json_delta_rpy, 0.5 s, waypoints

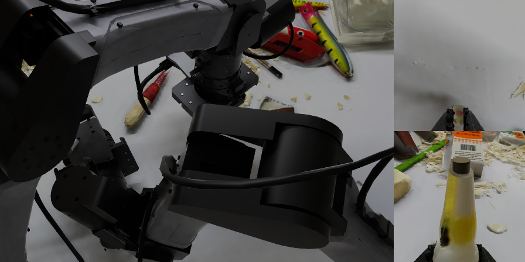R 239 163 32, 88 39 -27, 42 -90 9, 25. L 254 -26 42, -2 3 -100, 66 -75 -4, 9. Camera -112 -1 739, 44 0 -90, -1 -100 0

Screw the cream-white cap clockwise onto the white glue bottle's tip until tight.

{"right": {"position": {"x": 0.0, "y": 0.2, "z": 0.0}, "grip": 0.16}, "left": {"position": {"x": 1.0, "y": 112.2, "z": 94.9}, "rotation": {"roll": -1.3, "pitch": 4.9, "yaw": 32.8}, "grip": 0.06}}
